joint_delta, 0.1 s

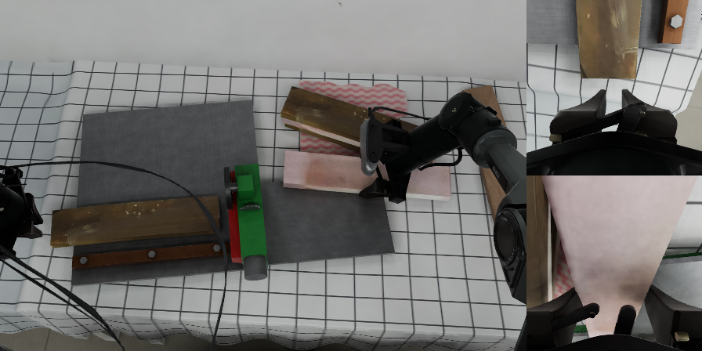R joints 7 120 -83 37 58 -107, 398 -137 43, -2 51 -86, -100 -2 1, 63. L joints 25 96 -54 -8 54 -70, 251 415 66, 1 -10 -100, -98 -20 1, 16. Camera -12 -8 876, 43 6 -90, 8 -100 -2

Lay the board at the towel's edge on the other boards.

R499488511500501499486
